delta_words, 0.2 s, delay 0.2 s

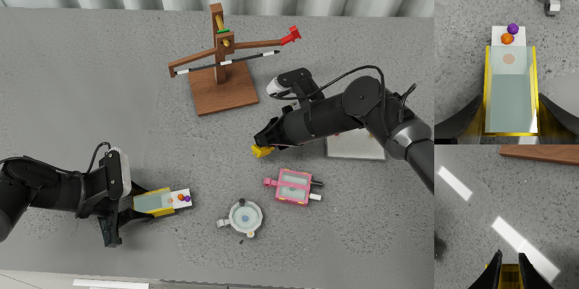R 61 643 352, -64 75 15, 70 49 52, 12. L -163 676 239, 64 76 11, 21 -3 -98, 40. Camera 715, -4 88 47, 100 4 0

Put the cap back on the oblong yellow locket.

R right 6 up 6 near 53 tipnear 24 cw 26 tipleft 3 close 12 L right 23 up 17 near 8 tipaway 1 cw 3 tipright 1 close 40
